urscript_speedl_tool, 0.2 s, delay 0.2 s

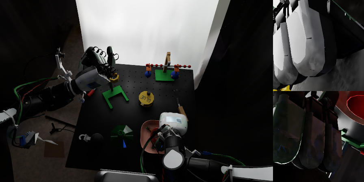R 108 704 216, -48 86 17, -34 0 -94, 69, tips 36 119 72, 38 25 79, 24 75 5, 40 72 -8, 55 71 -20. L -115 470 433, 24 13 96, 93 -30 -20, 49, tips 17 -109 82, 17 -34 85, 14 -73 18, 31 -74 7, 48 -74 -3. Camera 740, 1 86 51, 100 -1 0

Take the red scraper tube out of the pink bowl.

speedl(in_tool([-0.013, -0.001, 0.028, 0.00, 0.00, 0.00]), a=5) # right
rq_move(52) # right
set_thumb([0.000, 0.000, 0.000]) # right
set_index([0.000, 0.000, 0.000]) # right
set_middle([0.000, 0.000, 0.000]) # right
set_ring([0.000, 0.000, 0.000]) # right
set_little([0.000, 0.000, 0.000]) # right
speedl(in_tool([0.000, 0.000, 0.000, 0.00, 0.00, 0.00]), a=5) # left
rq_move(109) # left
set_thumb([0.000, 0.000, 0.000]) # left
set_index([0.000, 0.000, 0.000]) # left
set_middle([0.000, 0.000, 0.000]) # left
set_ring([0.000, 0.000, 0.000]) # left
set_little([0.000, 0.000, 0.000]) # left
